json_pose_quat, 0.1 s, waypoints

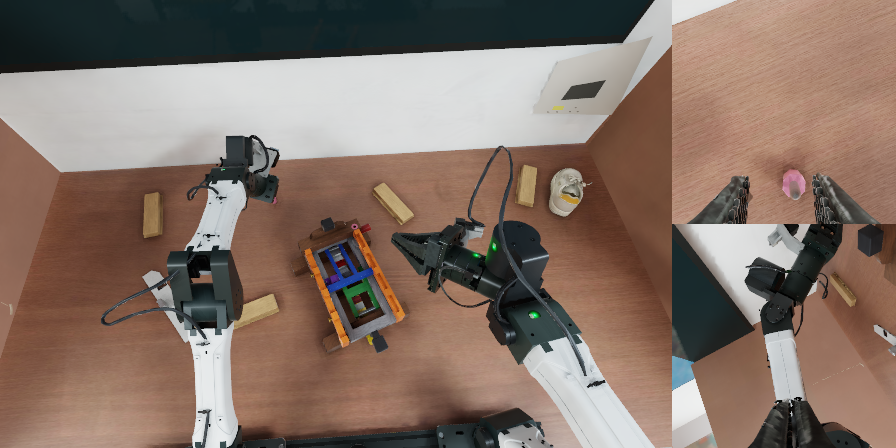R 324 -83 310, 61 75 -27, -49 9 -87, 0. L 621 191 73, 51 -20 -84, -38 -92 -2, 32. Camera 57 43 865, 48 -3 -88, -7 -100 -1
{"right": {"position": [0.324, -0.083, 0.310], "rotation": [0.602, -0.671, 0.428, -0.072], "gripper": 0.000}, "left": {"position": [0.621, 0.191, 0.073], "rotation": [0.048, 0.939, -0.188, 0.283], "gripper": 0.032}}

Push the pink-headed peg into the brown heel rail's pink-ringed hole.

{"right": {"position": [0.324, -0.083, 0.311], "rotation": [0.602, -0.670, 0.428, -0.072]}, "left": {"position": [0.616, 0.189, 0.040], "rotation": [0.052, 0.945, -0.191, 0.261], "gripper": 0.031}}
